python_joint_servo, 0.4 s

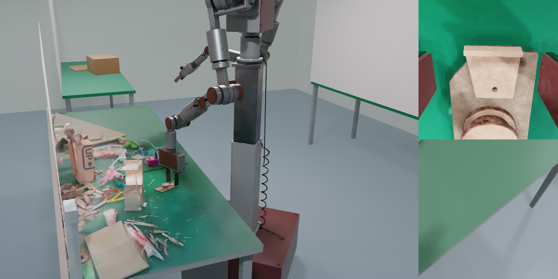R joints 109 -76 -87 -79 18 52 -9, 611 -422 346, 74 1 -68, 2 -100 1, 84. L joints -77 -79 119 -74 -3 57 86, 253 421 23, 0 1 -100, -91 42 1, 54. Torso joints 392. Base. Camera -547 1963 871, 34 -87 -34, -93 -37 0
right.servo_j([1.906, -1.330, -1.515, -1.382, 0.314, 0.912, -0.150])
right.gripper.move(0.084)
left.servo_j([-1.337, -1.386, 2.075, -1.285, -0.048, 0.999, 1.500])
left.gripper.move(0.054)
torso.move(0.392)
base.move(0.000, 0.000, 0.000)

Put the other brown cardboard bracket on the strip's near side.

left.servo_j([-1.299, -1.359, 2.075, -1.433, -0.050, 1.101, 1.494])
left.gripper.move(0.058)
